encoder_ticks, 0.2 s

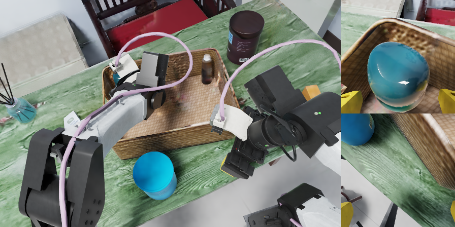R joints 12 52 47 -63 -18 -34, 177 -140 159, 28 38 -88, 76 -65 -4, 93. L joints -34 113 78 -17 -44 -41, 461 62 121, 75 34 -57, 40 -92 -1, 73. Camera -6 -1 710, 49 -4 -87, -28 -95 -11
2186,2638,2583,1327,1840,1667,93,1665,3336,2933,1858,1544,1579,73

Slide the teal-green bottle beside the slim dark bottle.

2186,2638,2583,1327,1840,1667,94,1688,3356,2932,1902,1575,1613,74
